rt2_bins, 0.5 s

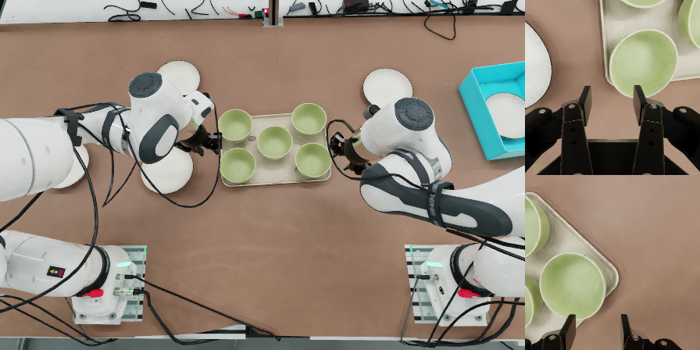R 287 -184 193, 14 14 -98, -70 -69 -20, 46. L 330 202 173, 1 -18 -98, 1 -98 18, 45. Camera -39 22 1038, 32 2 -95, 0 -100 -2

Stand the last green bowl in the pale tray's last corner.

0 128 128 128 128 128 128 125 128 129 129 129 128 129 124
